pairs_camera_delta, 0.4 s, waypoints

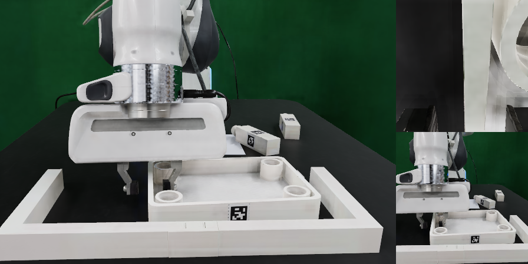R -63 71 501, 1 100 7, 99 -2 13, 33. Camera 232, 1 -96 -28

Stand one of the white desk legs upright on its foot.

position x=+1 y=-27 z=-2 rotation rx=+0.0 ry=+0.5 rz=+0.0 grip=+1
